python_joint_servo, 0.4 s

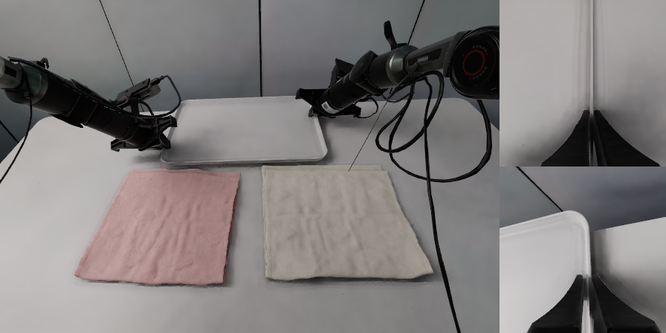R joints 8 143 -104 33 20 -11, 594 -180 16, 58 28 -76, -2 -93 -36, 9. L joints -5 127 -73 -60 19 42, 487 197 19, 47 -33 -82, 1 -92 38, 4. Camera -1 -26 432, 70 3 -72, 0 -100 -5
right.servo_j([0.146, 2.501, -1.807, 0.569, 0.345, -0.198])
right.gripper.move(0.009)
left.servo_j([-0.088, 2.218, -1.280, -1.053, 0.332, 0.741])
left.gripper.move(0.004)

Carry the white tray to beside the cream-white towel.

right.servo_j([0.147, 2.396, -1.849, 0.415, 0.460, -0.033])
right.gripper.move(0.000)
left.servo_j([-0.086, 2.090, -1.314, -0.777, 0.421, 0.447])
left.gripper.move(0.000)
